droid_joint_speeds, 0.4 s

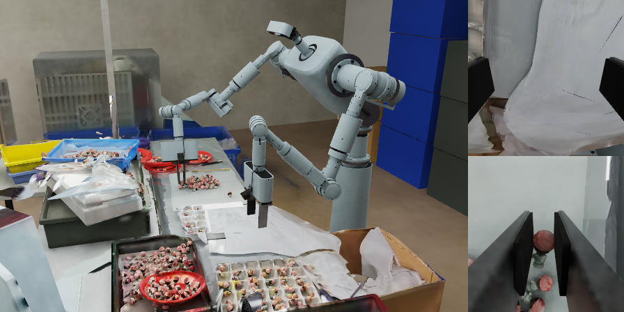R joints 1 77 -147 67 -124 73 -42, 584 -129 70, 5 34 -94, 99 -13 1, 16. L joints -156 -89 102 -113 -7 132 -17, 456 407 134, 1 -1 -100, 1 -100 1, 88. Camera 999 1680 857, -32 -88 -34, -94 34 0

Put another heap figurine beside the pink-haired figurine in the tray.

[-0.02, 0.02, 0.05, 0.03, -0.05, 0.05, 0.01, 0.85, 0.00, 0.00, 0.00, 0.00, 0.00, 0.00, 0.00, 0.00]
